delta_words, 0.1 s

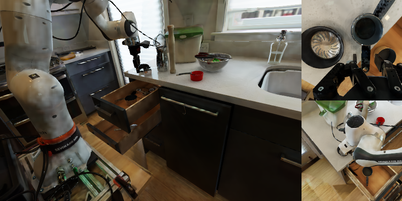R -126 329 985, 2 100 -2, -5 -2 -100, 40. Camera 365, -6 51 86, 99 13 0

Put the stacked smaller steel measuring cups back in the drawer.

R left 1 down 3 tipaway 1 tipright 1 close 40
